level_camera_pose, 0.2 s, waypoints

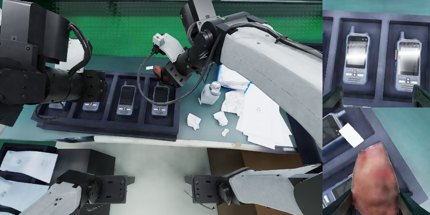R 22 397 280, -46 86 23, 58 9 81, 42. L -183 340 206, -3 86 50, 100 3 1, 71. Camera 546, 0 92 40, 100 -1 0
R505599320454586523558509581042 L454585302497586550600503501071

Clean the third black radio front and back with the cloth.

R499607322456587521561512578000 L453586301501587549600501496072
